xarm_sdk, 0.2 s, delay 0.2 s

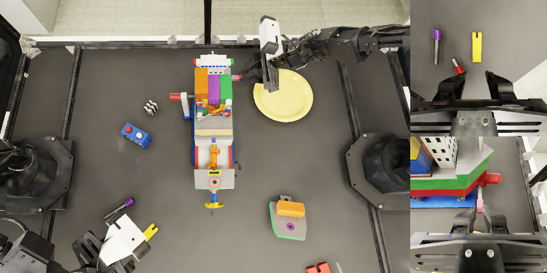R 261 -93 77, 0 77 -64, 100 0 0, 13. L -195 200 63, 13 -12 -98, -70 -71 0, 38. Camera -119 9 684, 32 0 -95, -1 -100 -1
right.set_servo_cartesian([260.8, -93.2, 76.9, -179.7, -50.0, 89.6])
right.set_gripper_position(176)
left.set_servo_cartesian([-195.0, 200.1, 63.3, -180.0, -10.1, -44.7])
left.set_gripper_position(510)

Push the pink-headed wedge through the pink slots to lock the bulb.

right.set_servo_cartesian([261.2, -89.7, 78.0, -179.7, -50.1, 89.6])
right.set_gripper_position(0)
left.set_servo_cartesian([-195.1, 200.0, 63.4, -179.9, -10.1, -44.7])
left.set_gripper_position(512)
